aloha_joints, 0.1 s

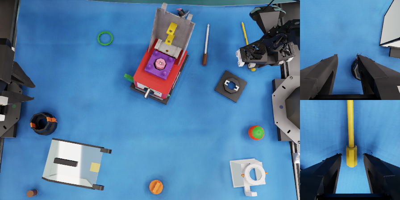R joints -45 -9 60 2 39 34, 139 -329 18, -2 -1 -100, 12 -99 1, 26. L joints -8 -50 47 2 61 -7, -9 262 227, 0 -49 -87, -100 -1 1, 22. Camera -153 3 790, 22 -1 -97, 1 -100 1
[-0.136, -0.881, 0.827, 0.027, 1.073, -0.115, 0.33, -0.793, -0.149, 1.045, 0.043, 0.689, 0.601, 0.39]

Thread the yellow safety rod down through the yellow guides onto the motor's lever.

[-0.136, -0.881, 0.827, 0.027, 1.073, -0.115, 0.34, -0.779, -0.135, 1.053, 0.041, 0.666, 0.609, 0.40]
